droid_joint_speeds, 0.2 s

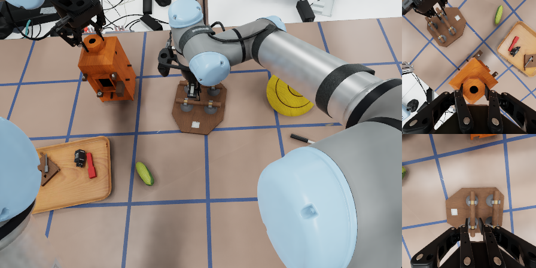R joints 112 -49 72 -113 -92 -59, 641 18 91, -1 -1 -100, 99 -17 -1, 30. L joints -85 -124 -61 -85 90 141, 737 313 242, 0 0 -100, -70 72 0, 53. Camera 166 -19 798, 42 4 -91, -3 -100 -5

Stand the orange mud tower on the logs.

[0.00, 0.00, 0.00, 0.00, 0.00, 0.00, 0.66, 0.00, 0.00, 0.05, -0.05, 0.00, 0.00, 0.85]
